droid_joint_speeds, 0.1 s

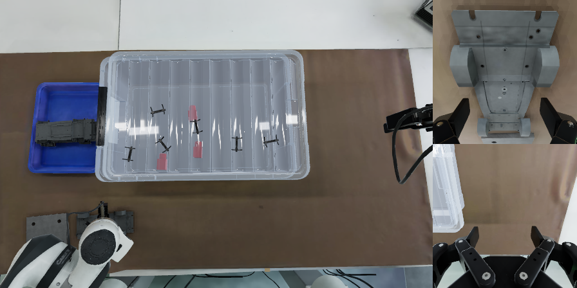R joints 4 -1 -4 -90 -1 88 1, 544 -405 355, -4 -1 -100, 1 -100 1, 87. L joints -7 -25 -15 -169 22 135 52, 286 403 13, -3 40 -91, -100 -7 1, 87. Camera 444 8 858, 14 0 -99, -1 -100 0

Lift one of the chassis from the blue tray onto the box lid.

[0.00, 0.00, 0.00, 0.00, 0.00, 0.00, 0.00, 0.00, -0.07, -0.30, 0.08, -0.03, -0.11, -0.19, 0.18, 0.00]
